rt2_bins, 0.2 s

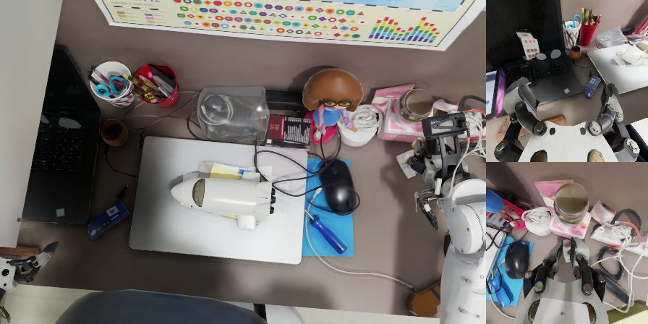R 494 -396 116, 74 19 -65, 25 -97 0, 14. L 255 351 150, 94 -23 -26, -25 -97 -2, 120. Camera 203 -59 1029, 23 2 -97, 9 -100 0

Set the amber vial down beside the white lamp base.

0 119 140 113 126 127 102 240 128 128 128 128 128 128 0
